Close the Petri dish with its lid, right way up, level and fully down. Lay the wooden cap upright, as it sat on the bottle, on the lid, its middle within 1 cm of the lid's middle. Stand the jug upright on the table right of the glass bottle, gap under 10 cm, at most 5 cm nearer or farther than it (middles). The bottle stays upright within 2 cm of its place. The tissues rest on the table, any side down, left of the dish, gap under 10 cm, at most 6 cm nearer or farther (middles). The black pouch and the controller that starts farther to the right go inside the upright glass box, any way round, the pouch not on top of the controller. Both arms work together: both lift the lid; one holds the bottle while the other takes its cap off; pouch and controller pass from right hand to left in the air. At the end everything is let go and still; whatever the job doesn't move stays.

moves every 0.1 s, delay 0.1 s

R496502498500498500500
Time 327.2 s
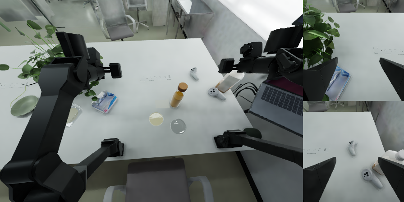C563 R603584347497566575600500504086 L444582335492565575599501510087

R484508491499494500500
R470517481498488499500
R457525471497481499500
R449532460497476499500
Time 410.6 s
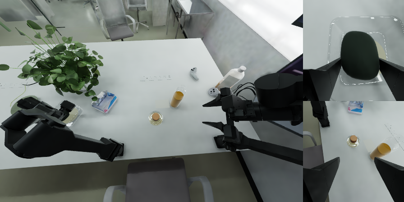C563 R555590281435574520525496597071 L357641294453586520539500592069

L500504500
L500504500
L500505500
L500505500
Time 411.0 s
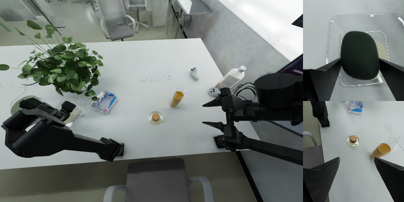C563 R555590281435574520525496597071 L357643294452586520539500592069

L499505500
L499505500
L500505500
L500505500
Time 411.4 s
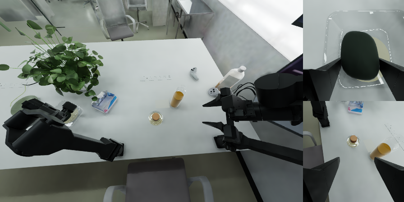C563 R555590281435574520525496597071 L357645294452586520539500592069

L500505500
L500505500
L499505500
L499504500
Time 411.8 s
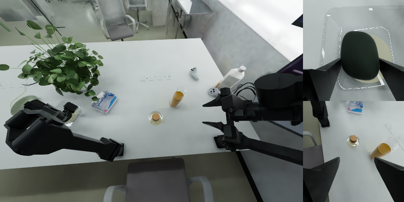C563 R555590281435574520525496597071 L357647294452586520539500592069

L500503500
hold
L501502500
L501502500
L501502499
L501502500
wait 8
L500500500
L500500500
hold
hold
L500500500500500500514
L500500500500500500511
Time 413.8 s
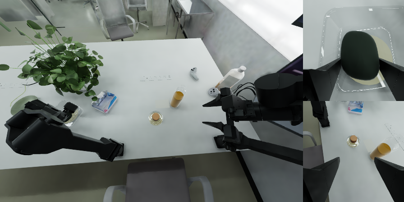C563 R555590281435574520525496597071 L357647295452585520539500592071

L500499499500500500505
L499499500
L498498501
hold
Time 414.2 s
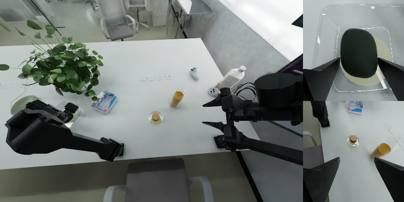C563 R555590281435574520525496597071 L357648294453586520539500592078

hold
hold
L500477500
L501454499
L506442498501500502500
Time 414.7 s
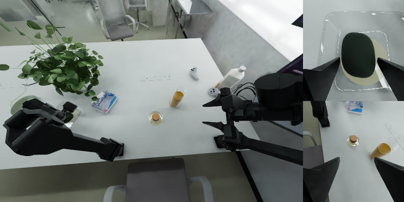C563 R555590281435574520525496597071 L357642295452586520539500592078

L512444497502501502500
L518447495502501502500
L520446492502501502500
L524449490502501503500
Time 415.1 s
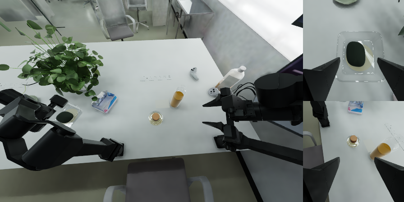C563 R555590281435574520525496597071 L362620293450584522539499592078

L528450489502501503500
L531454486502501502500
L533456485502501502500
L536459484502501502500
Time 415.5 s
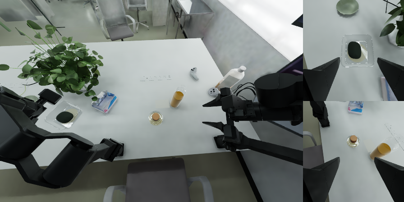C563 R555590281435574520525496597071 L373600288448582525540498591078

L538461482502501502500
L537467482502502502500
L535472483502501502500
L521485490
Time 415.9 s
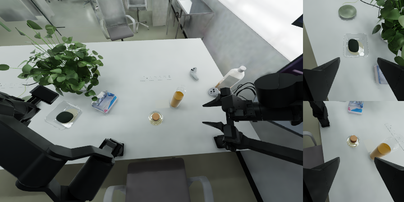C563 R555590281435574520525496597071 L387585282446579528542496591078

L507494497
hold
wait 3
R500501502500502501500
R499501511501505502500
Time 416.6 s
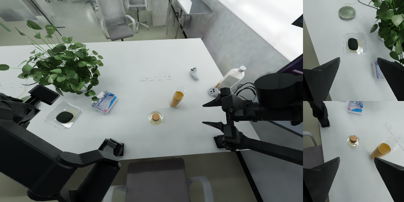C563 R555590281435574520525496597071 L391582280445579529543496590078

R499502523502510503500
R500502536502515504500
R503503547503519505500
R509504555504523505500
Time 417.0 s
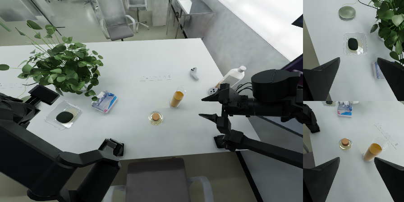C563 R556590292436570532540495591071 L391582280445579529543496590078

R516504561506526506500
R527504567507530507500
R538504568507531507500
R550504565508532507500
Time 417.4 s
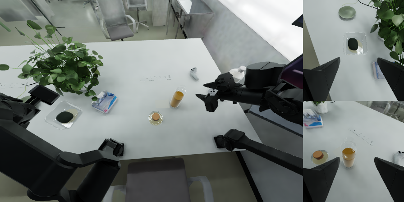C563 R564592317448560560572493570071 L391582280445579529543496590078

R560505560509533506500
R569505552510533506500
R576504543510532505500
R578503532510531504500
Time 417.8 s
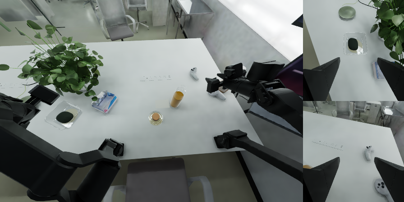C563 R590594340477547585595493530071 L391582280445579529543496590078

R578503521510530504500
R575503511510527503500
R569502504509524502500
R559501498508521501500
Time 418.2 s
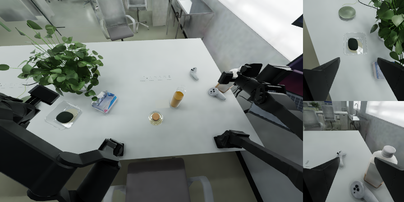C563 R621595347511534593599497489071 L391582280445579529543496590078

R548501495506517501500
R535501494505512501500
R520501496503507500500
R508501498
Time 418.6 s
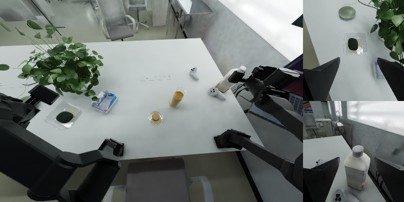C563 R639595345531527591595499468071 L391582280445579529542496590078

R502501500
R500501500
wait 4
R502501506
R504503511
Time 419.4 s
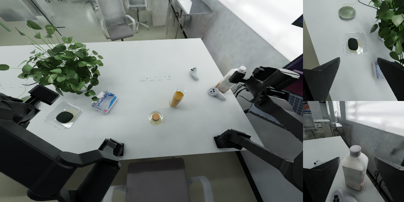C563 R640596345532527591594499467071 L391582280445579529542496590078

R505502514
R504502514
R504502514
R503502509
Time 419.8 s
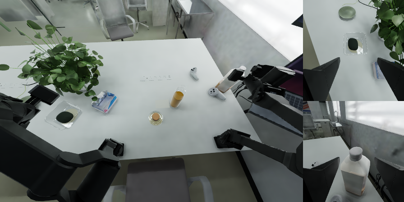C563 R641597350532527591594499467071 L391582280445579529542496590078

R504502509
R504502512
R505502514
R505502514
